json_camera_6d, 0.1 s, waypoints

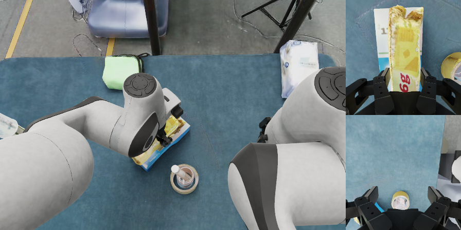R 212 104 571, 6 41 91, 3 91 -41, 85. L -51 69 818, 5 40 91, 68 65 -33, 49. Camera 880, -3 -39 -92
{"right": {"position": [0.212, 0.104, 0.571], "rotation": [0.997, -0.057, -0.042, 0.034, 0.911, -0.412], "gripper": 0.085}, "left": {"position": [-0.051, 0.069, 0.818], "rotation": [0.730, -0.639, 0.243, 0.682, 0.654, -0.327], "gripper": 0.049}}

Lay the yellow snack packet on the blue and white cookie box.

{"right": {"position": [0.212, 0.104, 0.571], "rotation": [0.997, -0.057, -0.043, 0.034, 0.911, -0.412], "gripper": 0.085}, "left": {"position": [-0.051, 0.070, 0.833], "rotation": [0.710, -0.655, 0.258, 0.703, 0.648, -0.293], "gripper": 0.050}}
